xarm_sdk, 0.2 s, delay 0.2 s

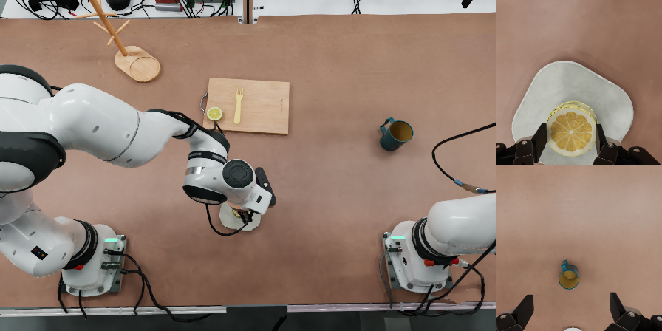R 520 -567 476, -6 2 -100, 2 -100 -2, 88. L 115 42 43, -1 0 -100, -94 -35 1, 57. Camera -108 18 1029, 36 0 -93, -1 -100 0
right.set_servo_cartesian([520.4, -567.1, 476.5, -179.0, 3.5, 1.1])
right.set_gripper_position(843)
left.set_servo_cartesian([115.1, 41.6, 42.8, 179.6, -0.1, -69.6])
left.set_gripper_position(542)

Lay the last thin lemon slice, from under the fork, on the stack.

left.set_servo_cartesian([115.6, 41.9, 43.8, 179.8, -0.1, -69.7])
left.set_gripper_position(656)
